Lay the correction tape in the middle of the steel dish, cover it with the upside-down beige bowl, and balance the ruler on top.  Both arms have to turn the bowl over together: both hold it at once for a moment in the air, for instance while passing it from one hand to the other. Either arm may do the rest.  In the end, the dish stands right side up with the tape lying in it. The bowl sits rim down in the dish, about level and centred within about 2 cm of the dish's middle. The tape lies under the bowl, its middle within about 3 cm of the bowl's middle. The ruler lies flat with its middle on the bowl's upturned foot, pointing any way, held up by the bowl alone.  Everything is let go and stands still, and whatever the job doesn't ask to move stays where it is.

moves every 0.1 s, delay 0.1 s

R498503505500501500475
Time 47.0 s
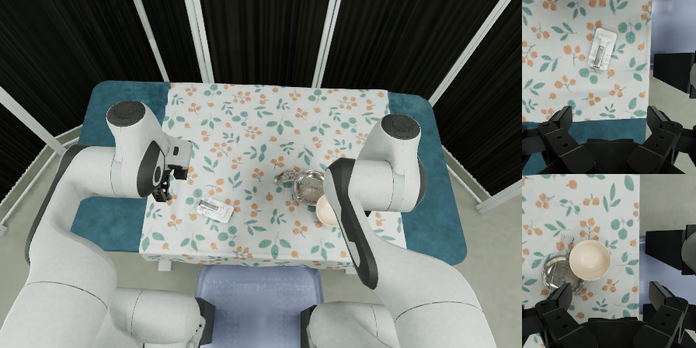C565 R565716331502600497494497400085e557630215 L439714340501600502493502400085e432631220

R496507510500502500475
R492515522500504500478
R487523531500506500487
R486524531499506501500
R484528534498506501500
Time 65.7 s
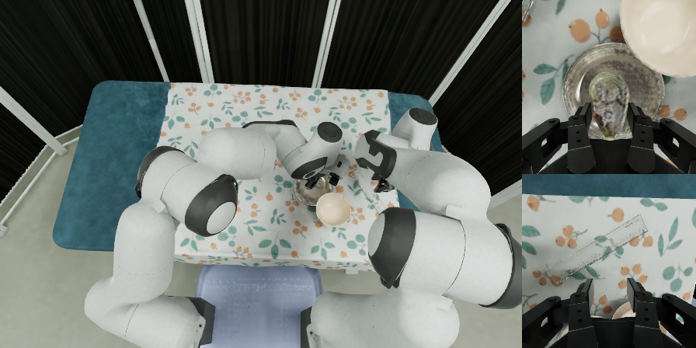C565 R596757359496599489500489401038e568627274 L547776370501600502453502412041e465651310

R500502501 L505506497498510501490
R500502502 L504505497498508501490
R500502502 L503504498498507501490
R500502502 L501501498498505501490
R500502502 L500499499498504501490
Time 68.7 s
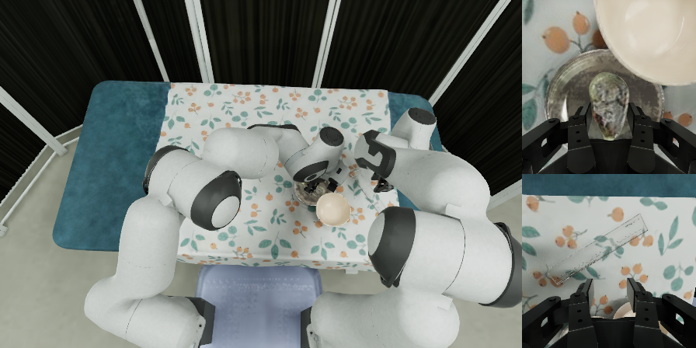C565 R596758359496599488499488401038e568627274 L547784367499600497444497418041e466655314

L504503507504499499490
L504502506504499499490
L504502506504499499490
L504502506504500499490
L503502504503499499517
L502502502502499500517
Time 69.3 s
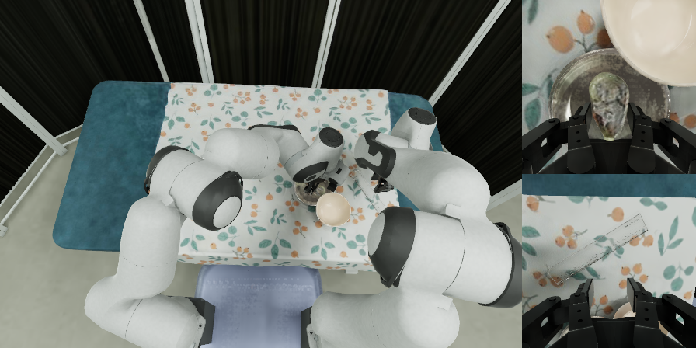C565 R596758359496599488499488401038e568627274 L548784368500600499443499418041e467656314

R499500499 L500496501501499500517
R497500499 L500490500500500500509
R491500499 L499476500500500498500
R486500498 L498463500500500497500
R481500497 L493451497500500492500
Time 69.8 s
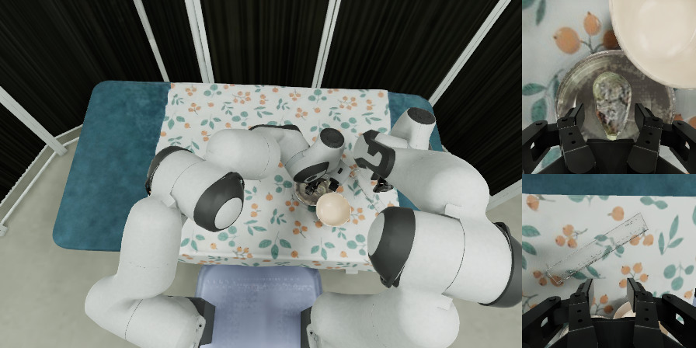C565 R595758360496599488499488401038e567627274 L549783369501600501444501417058e467655313

R477499496 L488444494499500488500
R481499495 L483454491498501489500
R480498494 L473458488498502485500
R479497494 L467461485499503481500
R483496494 L471472484499503484500
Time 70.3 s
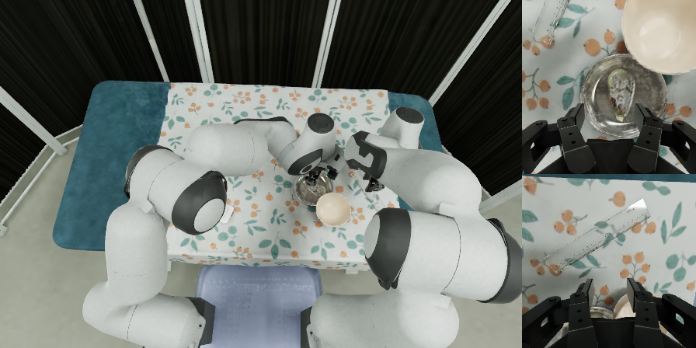C565 R588759360496599487499487401038e566627275 L550767372516599501447509416058e458647309

R480495493 L462473484500503483500
R478495493 L460472482500502481500
R482495493 L467478482501502485500
R480495493 L459479483502502484527
R478496492 L457479483502502482527
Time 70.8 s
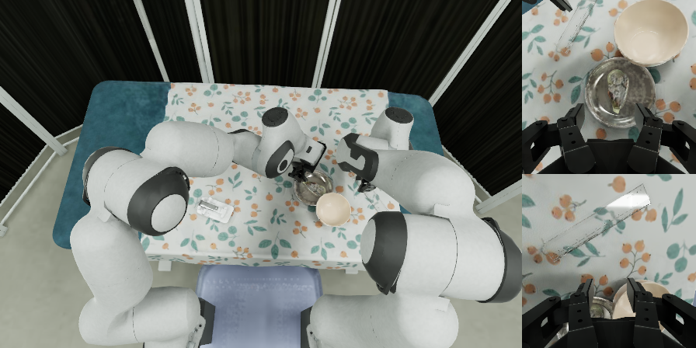C565 R582759360497599487500487401038e565626274 L539756371541591499451522416061e441639305

R482496493 L465484483502503486524
R479496492 L459486485502503484514
R477496493 L459485485502502482505
R481496493 L471488485502502484500
R479496493 L469487487502502480500
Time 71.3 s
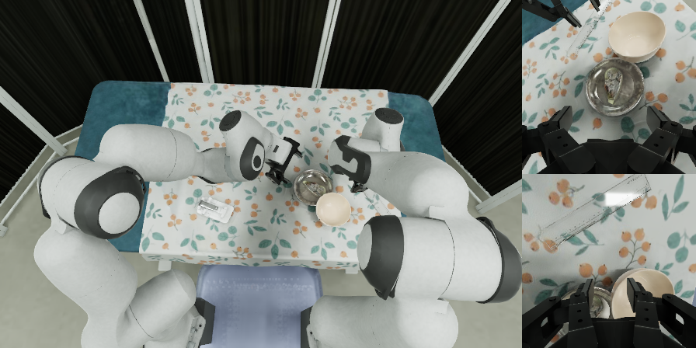C565 R576759359497599487500487401038e563626273 L526750369558582500456531416085e424637302

R478496492 L468485486502503477500
R482496493 L478486486501503480500
R480497493 L473484487502502476500
R478498493 L471481487502502473500
R482498493 L479482487502502478500
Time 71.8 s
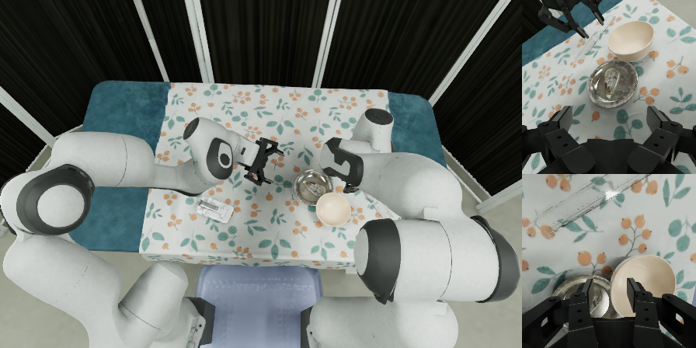C565 R570759359497599487500487401038e562626273 L513748368572569500463539416085e401644300

R482499493 L475480486502502475500
R483499493 L472477485503503473500
R486498493 L479479485503504478500
R488498493 L473478485503504475500
R491499494 L469478484503503473500
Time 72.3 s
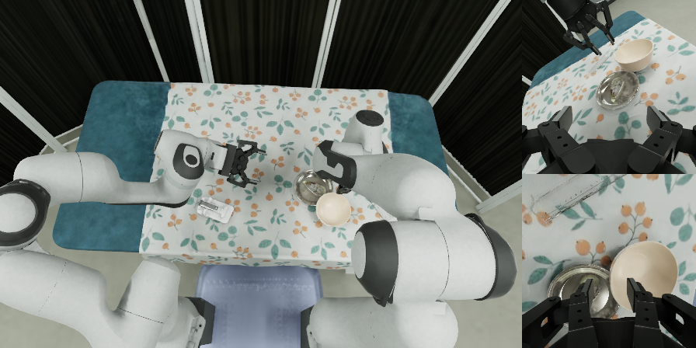C565 R565760359497599487500487401038e561626273 L501745368587549501475546415085e378660295

R493498494 L476482485503503478500
R494498494 L472482486504503477500
R495497495 L473482486505503477500
R495497495 L474482487505503478500
R495497495 L475483490505502480500
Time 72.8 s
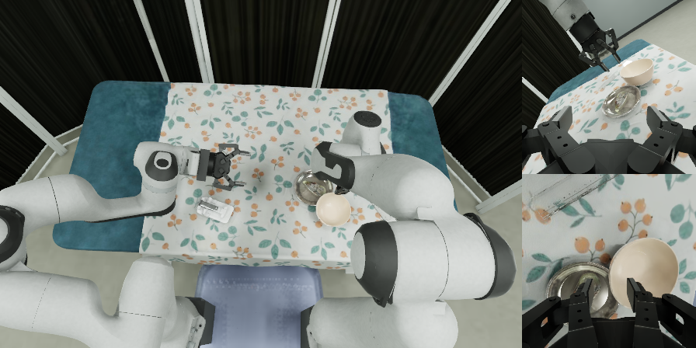C565 R564761359497599488500488401038e561626273 L490743365596528500486550415085e364674285

R495497495 L478483492505502482500
R497497495 L481484494505502484500
R499497496 L484485495505502487500
R500497498 L486485496504502489500
R501498499 L489486496504502491500
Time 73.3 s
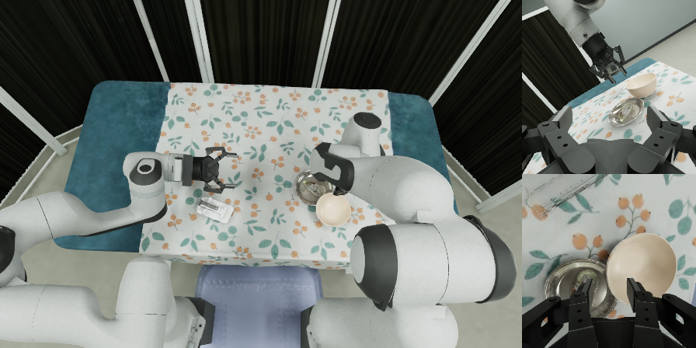C565 R563760357496599488499488401038e560625271 L483741364599510500495551414085e358685277

L490487495505502492500
L489488495505502492500
L488488494505502491500
L488488495505502492500
L490488495505501493500
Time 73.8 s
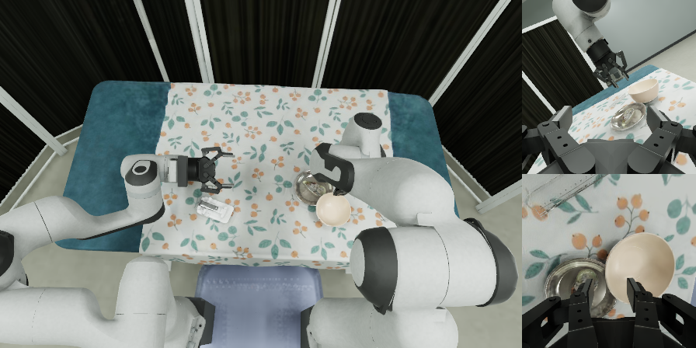C565 R563760357496599489499489401038e560625270 L480741363600505500497551414085e357688275

L492488496505501495500
L495488495505501496500
L495489495505502496500
L496489495505502497500
L495489495505502497500
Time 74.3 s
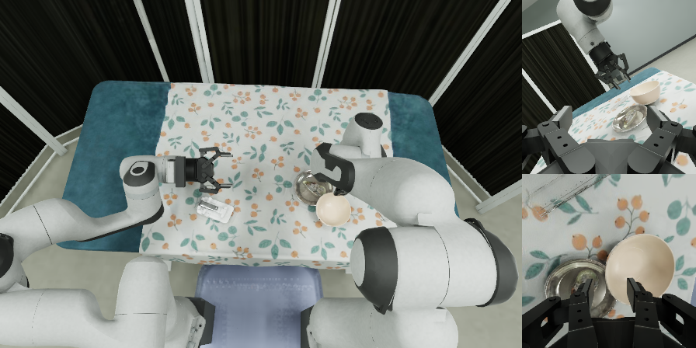C565 R563760357496599489499489401038e560625270 L479740363600502500499552415085e356690274

L496491496504501497500
L496492498502500498500
L498494499
L501496500
L502498500
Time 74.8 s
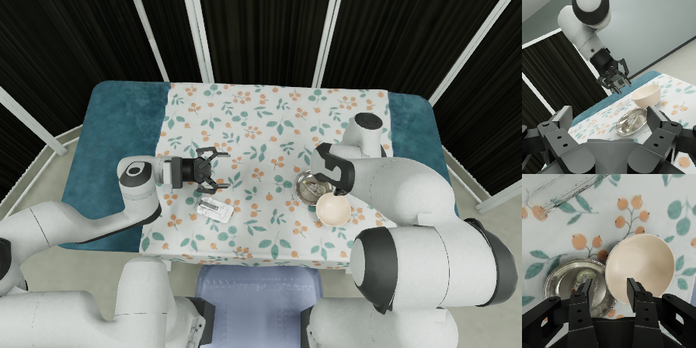C565 R563760357496599489499488401038e560625270 L477738363600500499500555417085e356690272

L503499499
L502500499
L502501499
L502501499
L501501500
hold
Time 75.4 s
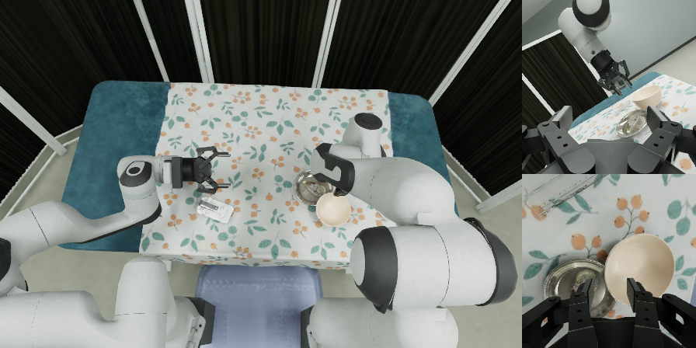C565 R563760357496599488499488401038e560625271 L478737362600499499499555417085e355690272

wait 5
L500502501
L500502501
L500502500
R500504500 L500502500
R500509499 L501502500
R499519499
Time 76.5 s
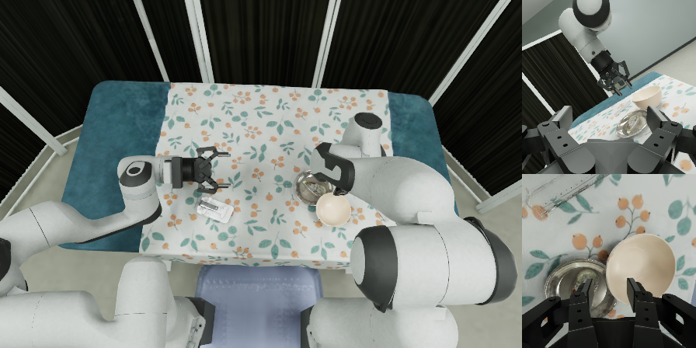C565 R563760357496599488499488401038e561626272 L478737362600499499500555416085e356690272

R499527498
R499532496
R499535495499500500500
R499529494
R499522495
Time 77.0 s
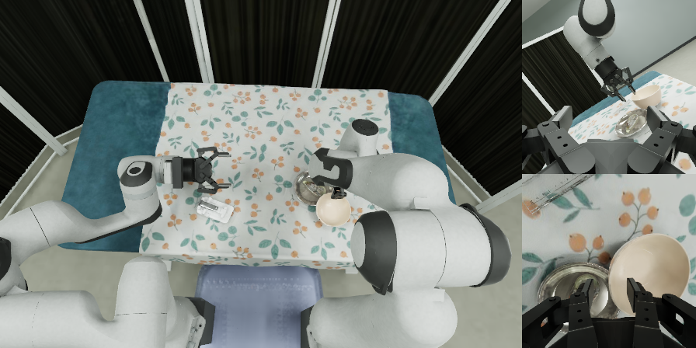C565 R562770357494599487499487401038e562628278 L478738362600500499499555416085e356690272

R500513496
R501507497
R501503498
R501501498
R501500498
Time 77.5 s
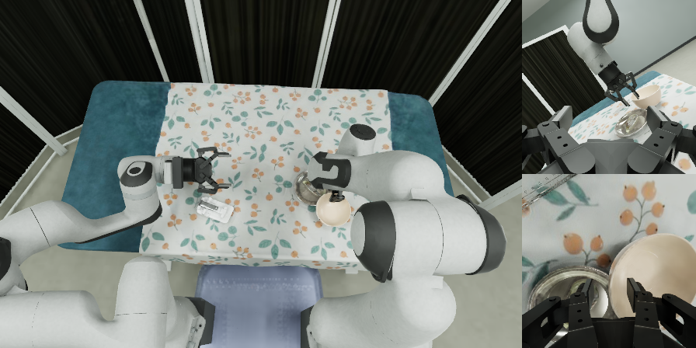C565 R562774357494599487499487401038e563629282 L478738362600500499499555416085e356690272

R501500497
R501500497501499499462
R501500497501499499462
R501500497501499499465
R501500497500499499474
R501498497500500499482
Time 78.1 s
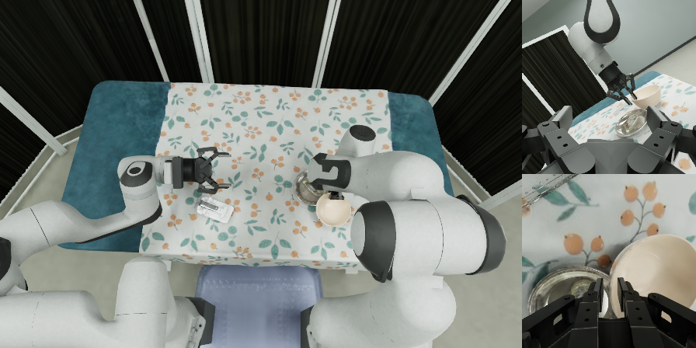C565 R562774356495599488499487401009e563629281 L478738362600500499499555416085e356690272

R500496498500500499491
R500488499500500501495
R499480500500500502495
R495468501500500508495
R490459500499500513495
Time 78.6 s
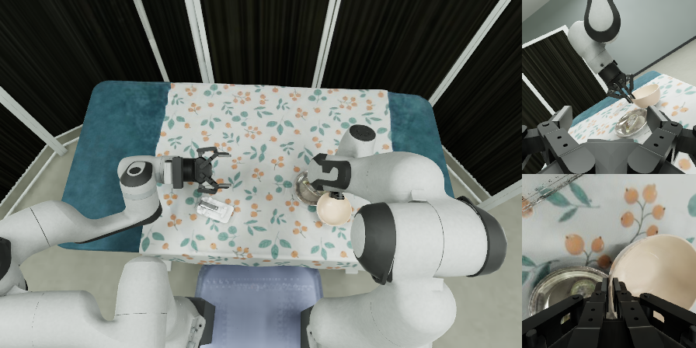C565 R562773357494599488500488401005e562628280 L478738362600500499499555416085e356690272

R483455503498500520495
R478455507498499524495
R471459511498499527495
R466464514498498529495
R462469516497498530495
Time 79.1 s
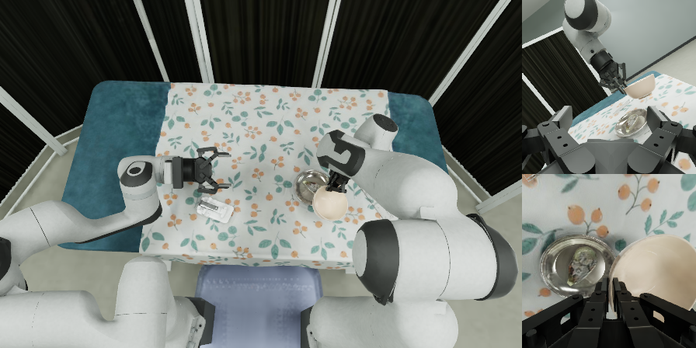C565 R555758358469594488503488401005e562626273 L478738362600500499499555416085e356690272

R460472518498498531495
R458475520498498531495
R458478521498498531495
R457480522498498532495
R456481523498498532495
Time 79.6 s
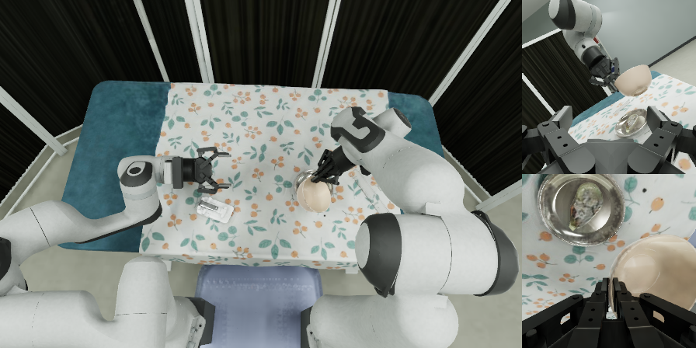C565 R541749362439578486509489401005e564627277 L478738362600500499499555416085e356690272

R456482524498498532495
R456482524498498532495
R455482525498498533495
R455482525499498533495
R455483524499498533495
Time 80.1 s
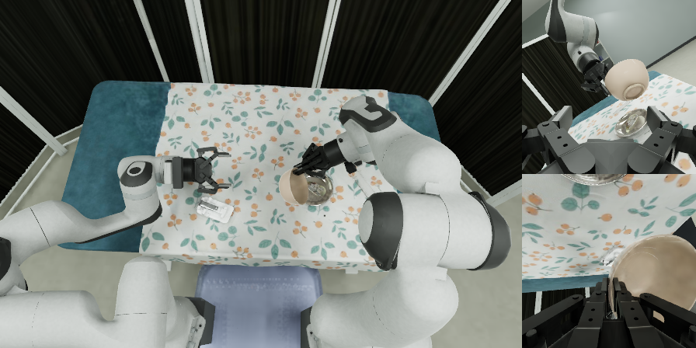C565 R527745366418555484513490401005e567631286 L478738362600500499499555416085e356690272

R456483524499498533495
R468486520500499525495
R472487520500499523495
R475487518500499522495
R475485517500500522495
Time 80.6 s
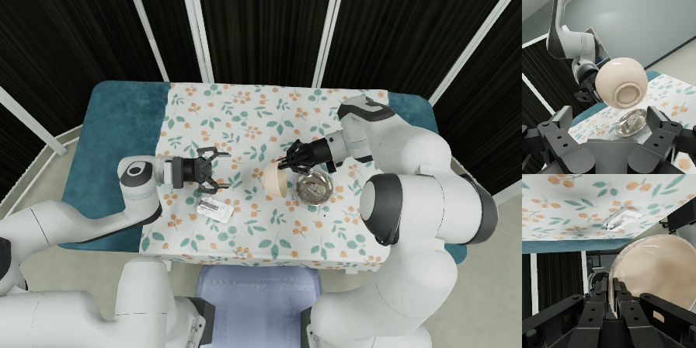C565 R513742370406529481518494402005e570638297 L478738362600500499499555416085e356690272

R480487516501500518495
R483488515501500517495
R485488514501500515495
R487488514501500514495
R488488513500501514495
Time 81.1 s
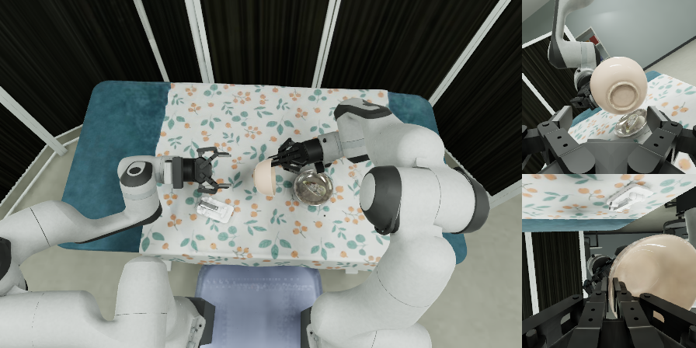C565 R507741371403515480520496402005e572643302 L478738362600500499499555416085e356690272

R489488513500501513495
R492489512501501512495
R492489512501501511495
R492489512501501512495
R493489512501501510495
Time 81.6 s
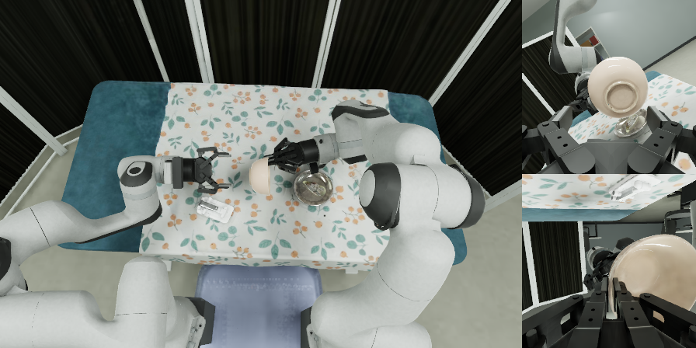C565 R503740372402508480520497402005e573646305 L478738362600500499499555416085e356690272

R495490511501501509495
R498490511501501508495
R499489511501501507495
R499489511501501507495
R499489511501501507495
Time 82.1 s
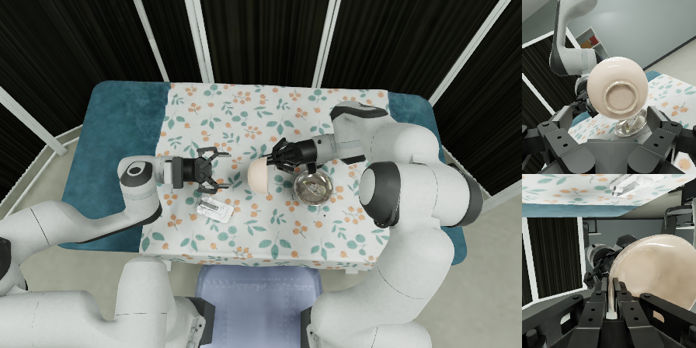C565 R502740372402505480520498402005e573647306 L478738362600500499499555416085e356690272

R499492509501501506495
R500496506500501504495
R500499503
hold
hold
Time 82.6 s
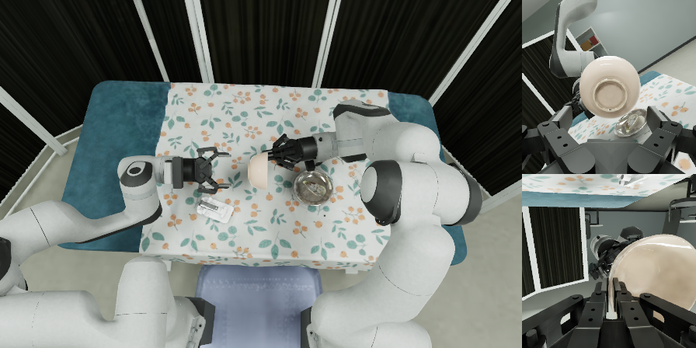C565 R502738375402500481519500402005e575649308 L478738362600500499499555416085e356690272

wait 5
L504499500
L508499500
L518498500
L525498499
L525498499
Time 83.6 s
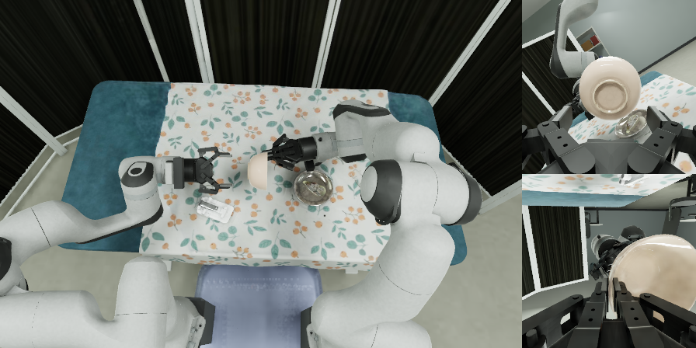C565 R502738375402499481519500402005e575649308 L480738362600500500500554416085e356690273

L525498500
L521499501501501500500
L518499501
L516500501
L513500501
